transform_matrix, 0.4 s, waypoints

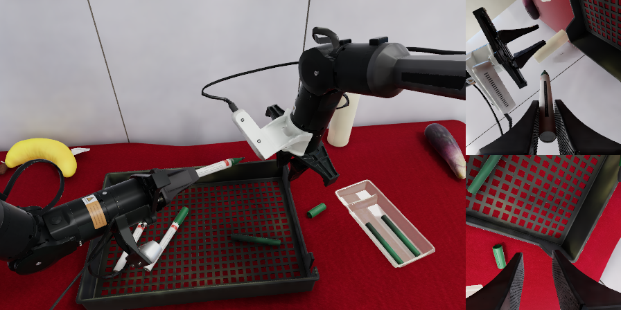R 418 -113 119, 17 13 -98, 87 44 21, 25. L 366 58 167, 54 -82 -17, 41 43 -80, 13. Camera -16 6 570, 73 -4 -69, -8 -100 -3
right matrix: -0.458 0.872 0.172 0.418 0.888 0.441 0.127 -0.113 0.035 0.211 -0.977 0.119; gripper: 0.025
left matrix: -0.731 0.414 0.543 0.366 -0.365 0.435 -0.823 0.058 -0.577 -0.800 -0.166 0.167; gripper: 0.013

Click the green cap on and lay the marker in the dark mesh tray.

right matrix: -0.473 0.879 0.054 0.409 0.881 0.472 0.042 -0.161 0.011 0.067 -0.998 0.077; gripper: 0.026
left matrix: -0.844 -0.033 0.535 0.366 -0.532 0.171 -0.829 0.058 -0.064 -0.985 -0.162 0.167; gripper: 0.000
